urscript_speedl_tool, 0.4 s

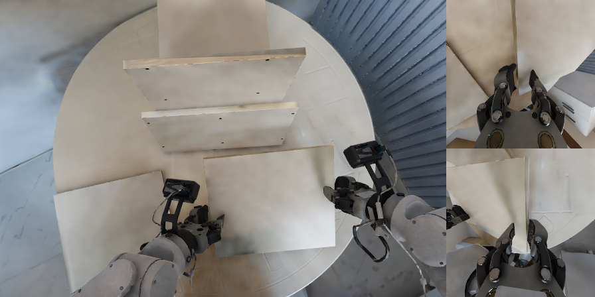R 224 770 18, -48 82 31, 88 43 23, 26. L -30 794 -46, 44 83 35, 89 -44 -10, 27. Camera 896, -1 99 14, 100 1 0

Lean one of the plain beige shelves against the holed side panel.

speedl(in_tool([0.080, -0.100, 0.000, 0.01, 0.61, -0.34]), a=5) # right
rq_move(209) # right
speedl(in_tool([0.085, -0.064, -0.056, -0.01, 0.60, 0.33]), a=5) # left
rq_move(209) # left
